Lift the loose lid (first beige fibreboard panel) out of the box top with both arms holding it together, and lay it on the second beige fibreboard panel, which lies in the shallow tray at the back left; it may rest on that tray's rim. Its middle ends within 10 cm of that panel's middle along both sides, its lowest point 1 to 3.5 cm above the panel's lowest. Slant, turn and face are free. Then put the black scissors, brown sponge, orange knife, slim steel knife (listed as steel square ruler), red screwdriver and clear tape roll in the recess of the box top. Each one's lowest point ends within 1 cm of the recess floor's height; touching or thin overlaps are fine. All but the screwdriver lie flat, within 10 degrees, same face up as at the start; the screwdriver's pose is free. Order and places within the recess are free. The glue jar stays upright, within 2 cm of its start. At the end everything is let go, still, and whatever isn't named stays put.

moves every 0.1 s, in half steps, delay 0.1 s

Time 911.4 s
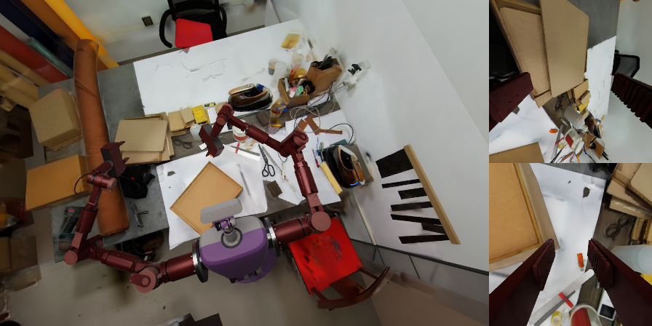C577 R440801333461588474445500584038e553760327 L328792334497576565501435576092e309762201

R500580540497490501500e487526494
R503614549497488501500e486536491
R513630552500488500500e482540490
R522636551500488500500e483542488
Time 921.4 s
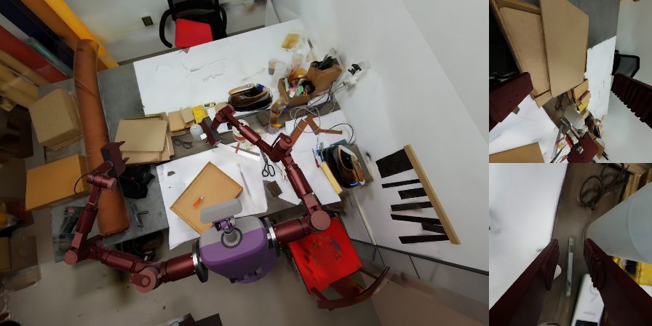C577 R436837365461592490452490587028e540765322 L328792334497576565501435576092e309762201

R550554528496506492500e503518499
R518520510e504506501
R504504501
hold
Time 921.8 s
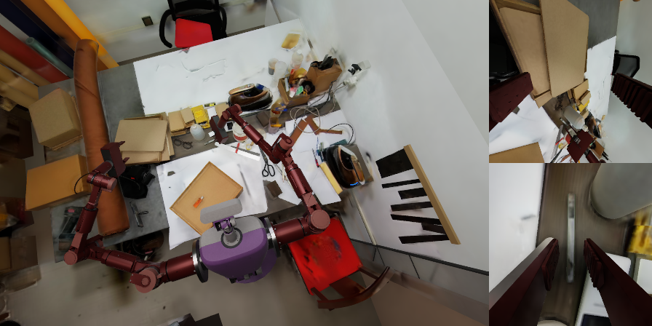C577 R445847371466593489455494589028e541768322 L328792334497576565501435576092e309762201

hold
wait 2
R496508499500502500495
R492516498500502500495
R493518496
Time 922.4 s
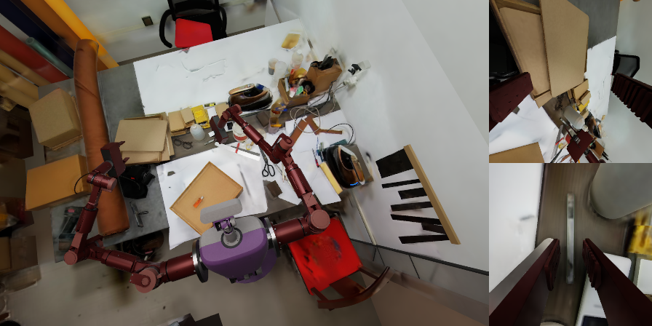C577 R444847371465593489456494590025e541769322 L328792334497576565501435576092e309762201

R494516494
R495516496500502500500
R495514496
R497512497
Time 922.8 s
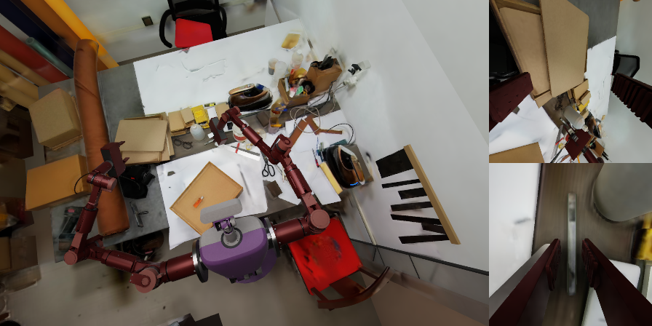C577 R443851370465593490457494590024e539770321 L328792334497576565501435576092e309762201

R497510497
R496510499
R496506499
R497506497
